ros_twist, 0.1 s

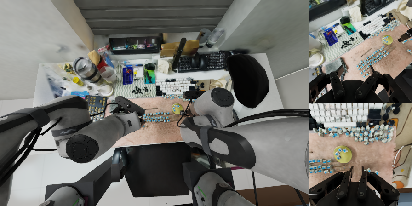R 376 -301 44, -5 -3 -100, -5 -100 3, 31. L 398 9 121, 33 -24 -91, -58 -82 1, 88. Camera 320 -65 714, 21 -5 -98, -7 -100 4

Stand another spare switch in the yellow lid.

right_twist: {linear: {x: -0.043, y: -0.081, z: -0.006}, angular: {x: 0.01, y: -0.03, z: -0.69}}
right_gripper: {position: 0.030}
left_twist: {linear: {x: 0.000, y: 0.000, z: 0.000}, angular: {x: 0.00, y: 0.00, z: 0.00}}
left_gripper: {position: 0.088}
